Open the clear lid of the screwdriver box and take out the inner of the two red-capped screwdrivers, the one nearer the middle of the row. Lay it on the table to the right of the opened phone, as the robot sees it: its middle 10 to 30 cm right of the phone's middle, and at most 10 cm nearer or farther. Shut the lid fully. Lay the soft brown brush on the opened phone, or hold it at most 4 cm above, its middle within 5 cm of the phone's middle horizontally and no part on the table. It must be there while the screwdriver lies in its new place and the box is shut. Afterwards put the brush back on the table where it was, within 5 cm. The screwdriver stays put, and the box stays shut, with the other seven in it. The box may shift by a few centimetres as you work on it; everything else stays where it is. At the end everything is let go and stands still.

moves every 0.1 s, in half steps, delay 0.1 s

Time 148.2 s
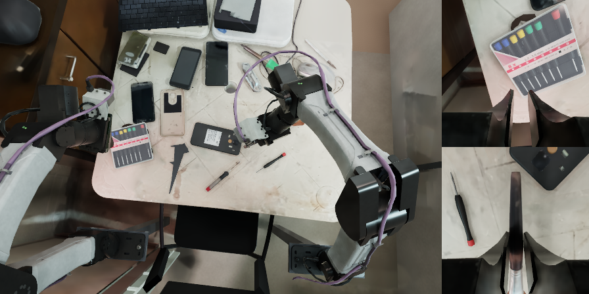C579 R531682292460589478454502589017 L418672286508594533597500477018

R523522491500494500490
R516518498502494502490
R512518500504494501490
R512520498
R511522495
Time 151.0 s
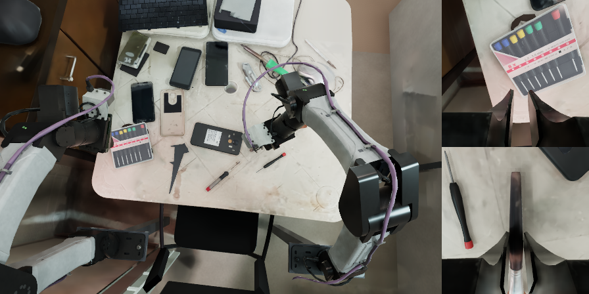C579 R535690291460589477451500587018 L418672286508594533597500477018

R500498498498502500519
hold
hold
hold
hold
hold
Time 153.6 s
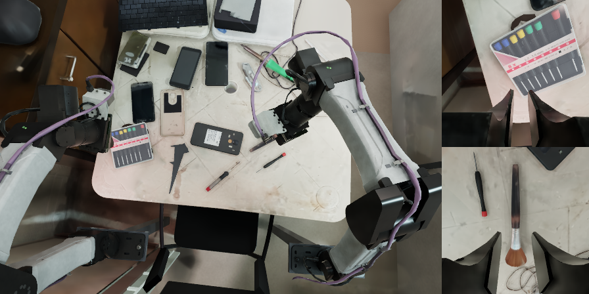C579 R537667292460589477451501587038 L418672286508594533597500477018

R500506502
R500506502
R500506500
R500506500
R500506500
R498506500
R498506500
R498506500
R498506500
R498504500
R498504500
R498504500
R498504500
R498504500
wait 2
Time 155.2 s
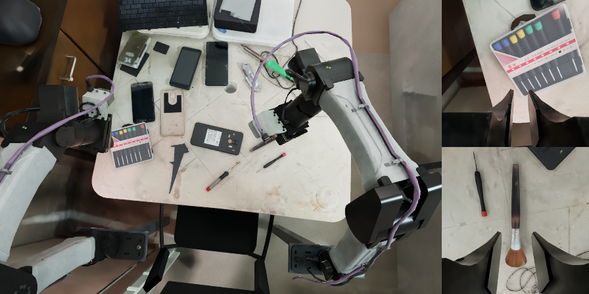C579 R538668292460589476451501587038 L418672286508594533597500477018

done
